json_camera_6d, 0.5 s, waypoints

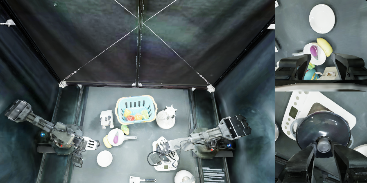R 175 368 1071, -3 45 90, -56 -75 36, 25. L -249 321 1058, 37 41 83, -89 -8 44, 44. Camera 1241, 3 -44 -90
{"right": {"position": [0.175, 0.368, 1.071], "rotation": [-0.827, 0.494, -0.269, -0.561, -0.747, 0.356], "gripper": 0.025}, "left": {"position": [-0.249, 0.321, 1.058], "rotation": [-0.248, 0.908, -0.338, -0.895, -0.081, 0.439], "gripper": 0.044}}

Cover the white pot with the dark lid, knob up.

{"right": {"position": [0.176, 0.368, 1.069], "rotation": [-0.829, 0.495, -0.262, -0.560, -0.747, 0.360], "gripper": 0.042}, "left": {"position": [-0.249, 0.321, 1.058], "rotation": [-0.248, 0.908, -0.337, -0.895, -0.082, 0.439], "gripper": 0.045}}
